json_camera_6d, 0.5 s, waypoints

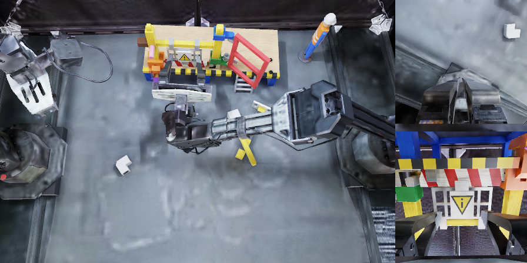R -34 -190 755, 6 -95 31, -100 -6 0, 58. L -320 -64 625, 1 31 95, 51 82 -27, 2. Camera 787, 0 -31 -95
{"right": {"position": [-0.034, -0.190, 0.755], "rotation": [-0.019, 0.310, 0.950, -0.998, -0.064, 0.001], "gripper": 0.058}, "left": {"position": [-0.320, -0.064, 0.625], "rotation": [0.860, -0.487, 0.155, 0.511, 0.816, -0.270], "gripper": 0.002}}

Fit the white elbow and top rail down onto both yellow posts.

{"right": {"position": [-0.023, -0.164, 0.744], "rotation": [-0.169, 0.552, 0.817, -0.980, -0.184, -0.079], "gripper": 0.058}, "left": {"position": [-0.320, -0.064, 0.624], "rotation": [0.860, -0.487, 0.155, 0.511, 0.816, -0.270], "gripper": 0.001}}
